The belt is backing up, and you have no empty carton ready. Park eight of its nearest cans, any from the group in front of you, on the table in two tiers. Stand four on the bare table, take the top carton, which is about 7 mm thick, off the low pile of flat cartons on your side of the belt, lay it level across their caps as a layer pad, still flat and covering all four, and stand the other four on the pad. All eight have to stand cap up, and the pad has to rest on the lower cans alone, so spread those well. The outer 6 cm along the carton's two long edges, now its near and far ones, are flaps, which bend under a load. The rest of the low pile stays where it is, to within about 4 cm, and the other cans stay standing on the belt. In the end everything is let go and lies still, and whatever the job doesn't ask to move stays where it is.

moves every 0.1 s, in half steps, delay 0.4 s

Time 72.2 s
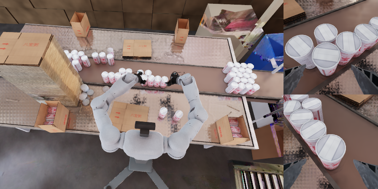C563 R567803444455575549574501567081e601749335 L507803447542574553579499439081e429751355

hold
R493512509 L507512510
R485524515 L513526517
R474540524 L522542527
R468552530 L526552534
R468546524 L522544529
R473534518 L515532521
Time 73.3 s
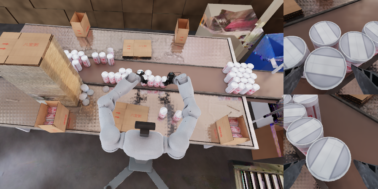C563 R561813451456575550574500567081e590751342 L513813455542574553579500439081e440752358

R502484500500500500460 L500482498500500500460e492484505
R502468498500500500460 L498462498500500500460e484476505
R504440496 L494436496
R506422494 L493422490
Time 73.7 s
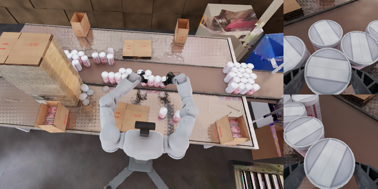C563 R560814452455574549574500567063e588752343 L513814456541574553579500439062e443752359

R519432479 L478438469502504498490
R529454460 L463458450502508498490
R551478428 L457484435502510500490
R564492405 L465494426502512498490
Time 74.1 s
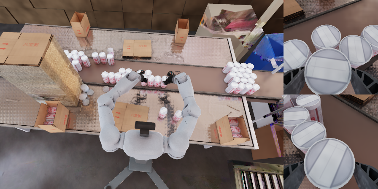C563 R560808450456576548574501567063e592750341 L512807454540575552579500439062e438749358

R577504391500498500490 L508502411500520498490e444484472
R580510386 L544506405500526498490e467484484
R580516382500496500490 L581508400502532500490
R580518382 L600512405502534500490
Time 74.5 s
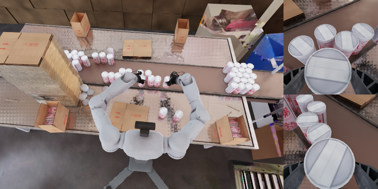C563 R566800439455574549573500568063e605748331 L505800443543575551576501435062e426747354

R580522382498496500490 L616516404500536498490
R578522382 L618518402500534498490
R575520389498498498490 L612516406500532498490
R571522391498496498490 L608516408500534498490
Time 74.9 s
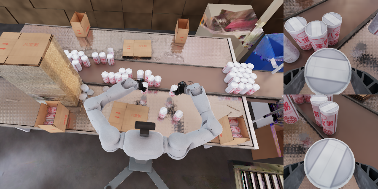C563 R580802417453574548571500570063e619746310 L515803425552575542562500422062e420746351

R556524414 L589518426500528500490e550500521
R546530433 L572522439500520500490e545500517
R522540462 L540532471500510500490
R509550483 L517546489500506498490
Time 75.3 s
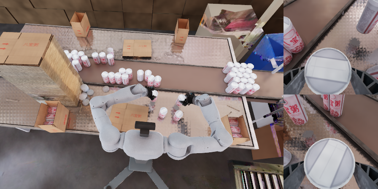C563 R594806395451574546569500573063e626738291 L537807406560575528542500409062e428748355

R502542496 L502546498
R498534500 L502538496
R498516502 L504516498
R498504500 L502504498
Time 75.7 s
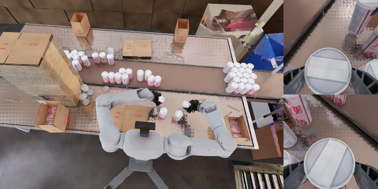C563 R602813384451575545568500573063e627733284 L549813396564574520530500405062e436749358

R500498502502498500520 L504498500502500500520
R500498502502498500520 L504498500502500500520
R500498502500500500516 L504498498500500498517
hold
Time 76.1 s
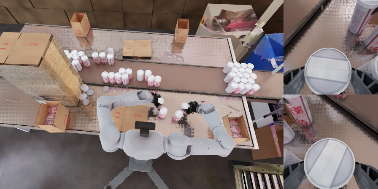C563 R602819383451575545568501573063e626736286 L549819395564575519530500405062e437752357

hold
hold
hold
hold
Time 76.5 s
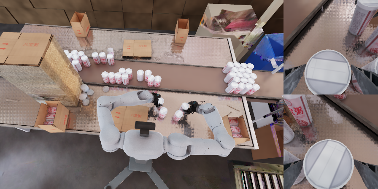C563 R602819383451575545568500573081e626735286 L550818396564574520530500405081e437752357

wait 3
R500482500 L498482500
R500466500 L498464500
R498446498 L496442502
R498436494500502502500 L494434502
R486442473495508512460 L468452494502494498500
R473456452492514523460 L443476486502490496500
R458468417484520533464 L410500470500486494500
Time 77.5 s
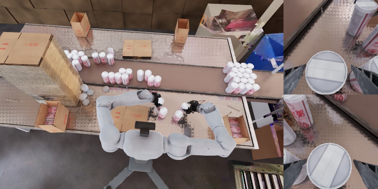C563 R602815383451575545568501573081e626734284 L549815395564574519530499405081e435750357

R449474391477526542483 L393506461501482492500
R439488392473530546494 L375510454499480492500
R429500401473530546500 L368510451499480492500
R414520416475528548500 L363512453499480492500
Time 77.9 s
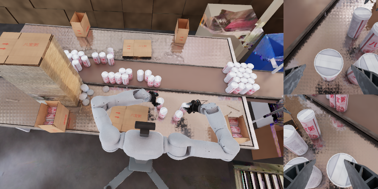C563 R598804379446571546571509570048e626728279 L543807393564573522533500406081e428748355

R405532430475530548500 L362514451499478492500
R394546443473530550500 L360516451499478492500
R385554454473528550500 L360516449497478492500
R377562458473526552500 L358516451498478494500
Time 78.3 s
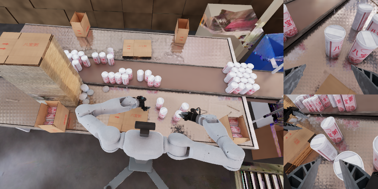C563 R582800358432555549574549547032e624717268 L516808384566568533547498412081e404746335

R373564461474526554500 L360516449498478494500
R375564462471526552500 L360516451498476494500
R377562462473526550500 L360516451500476494500
R394554467479520544500 L371516455500480494500
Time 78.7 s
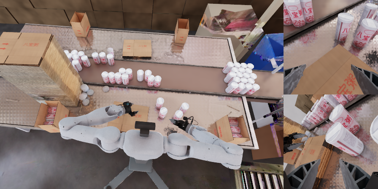C563 R565807350428541556562575524032e624719270 L493809376565563542558495419081e389737311

R406548466480516537500 L377518460498480496500e515440451
R434534478486512525500 L408528472498484498500e509466485
R450524479489506517500 L434542476498490498500
R477514490495504508500 L467544484
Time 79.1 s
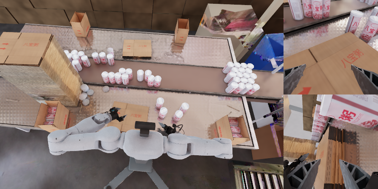C563 R542819345429525566533594500032e626739282 L466810366562558552569491428081e387722287

R492506495 L485544491
L498524498
L498510500
hold
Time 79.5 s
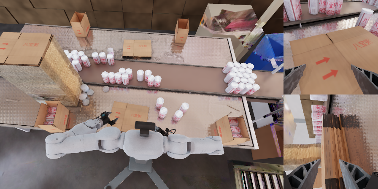C563 R528826341432517571512598488032e622755288 L447816360558556559576488436081e389715282

hold
hold
hold
hold
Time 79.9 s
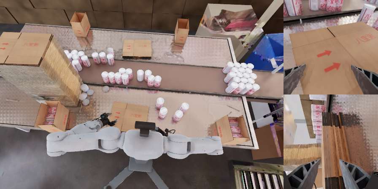C563 R527826340432517571512599488032e621757288 L446820359558557558576488436081e388717285

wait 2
L502506502
L504510502
L502508502
L502510504
L502514504
L504512502
L500500500
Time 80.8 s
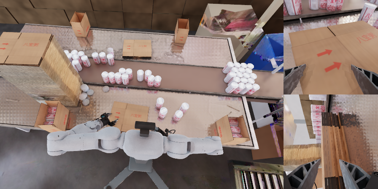C563 R527827340432517571512599487032e621757288 L446822360558557558576488436081e387719286

L500500500500500500500
hold
hold
R489500511 L490496503
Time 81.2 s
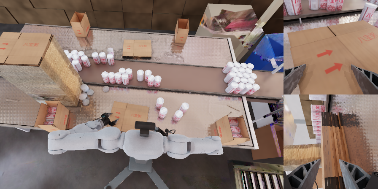C563 R527827340432517571512599487032e621757288 L447823361559556559576488436081e387720287

R477500522 L482492503
R462496537 L468494508
R453494547 L463500511
R459492541 L471508510
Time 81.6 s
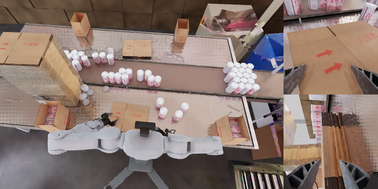C563 R527827341432518571512598487032e621757289 L447823361559556559576488436081e387720287

R470492532 L482514507
R485496517 L512510499
R493494509 L532504496
R498498504 L553500490
